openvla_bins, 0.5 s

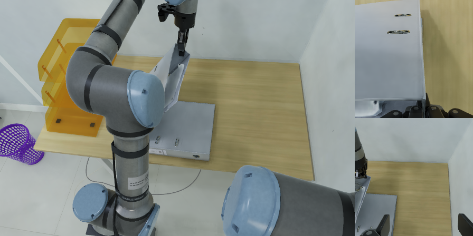R 252 -287 463, 11 7 99, 99 5 -11, 88. L 17 -259 988, -7 71 70, 18 -68 71, 4. Camera 979, -9 -51 -85

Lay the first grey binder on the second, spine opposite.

128 128 128 128 128 128 255 147 140 135 131 119 139 0
